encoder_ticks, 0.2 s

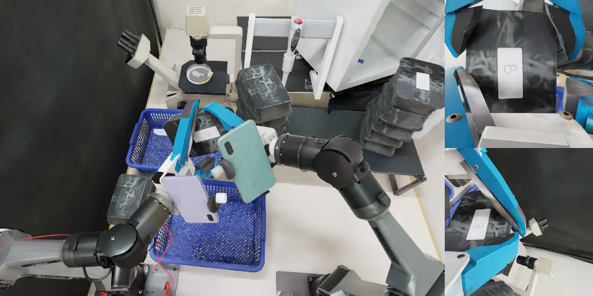R joints 41 74 -95 18 56 35, 286 43 404, 45 76 -46, 35 33 88, 119. L joints -83 53 -53 75 60 122, 274 76 386, 88 -44 -18, -35 -34 -87, 126. Camera -81 7 915, 53 3 -85, 6 -100 0
2518,2890,971,2256,2687,2450,119,1108,2647,1441,2905,2729,3435,126

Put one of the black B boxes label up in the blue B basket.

2535,2885,963,2239,2711,2479,101,1108,2647,1441,2905,2729,3435,127
